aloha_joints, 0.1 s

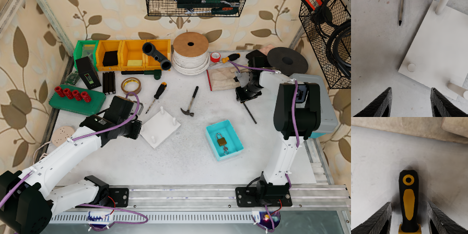R joints 0 118 82 -39 -5 -19, 441 -289 14, 26 10 -96, 33 -94 -1, 35. L joints -28 66 44 -39 -3 -6, 252 180 112, 46 -17 -87, -36 -93 -1, 39. Camera -114 -4 840, 49 3 -87, 0 -100 -4
[-0.494, 1.152, 0.770, -0.677, -0.054, -0.107, 0.42, -0.001, 2.067, 1.432, -0.674, -0.095, -0.326, 0.38]

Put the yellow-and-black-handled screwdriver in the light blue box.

[-0.495, 1.149, 0.745, -0.664, -0.047, -0.106, 0.43, 0.001, 2.072, 1.434, -0.678, -0.085, -0.324, 0.38]
